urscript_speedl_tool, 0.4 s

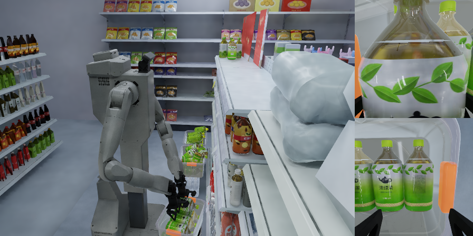R -8 1215 1445, 20 98 -7, -34 0 -94, 78. L 52 1292 1672, 17 98 -5, -35 1 -94, 87. Base. Camera 385, 0 34 94, 100 0 0

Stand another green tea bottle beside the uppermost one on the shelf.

speedl(in_tool([-0.001, -0.004, 0.001, 0.00, 0.00, 0.00]), a=5) # right
rq_move(33) # right
speedl(in_tool([0.041, 0.004, -0.131, -0.01, 0.04, -0.01]), a=5) # left
rq_move(61) # left
set_base([0.000, 0.000, 0.000])
